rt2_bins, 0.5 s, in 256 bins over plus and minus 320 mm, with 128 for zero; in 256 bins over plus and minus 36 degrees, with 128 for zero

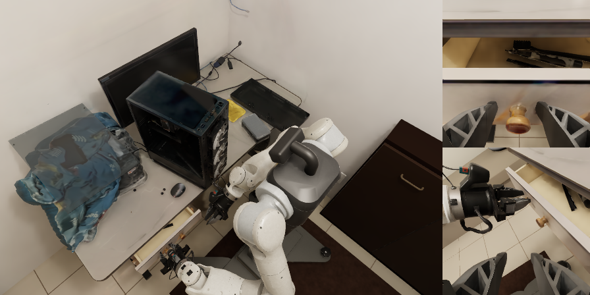R 213 201 38, 13 79 -60, 80 -44 -41, 29. L 297 399 -64, 83 -7 -55, -8 -100 0, 42. Camera -70 463 1194, 35 -43 -83, -77 -64 1

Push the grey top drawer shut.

0 128 128 128 128 128 128 164 138 127 128 128 128 128 126
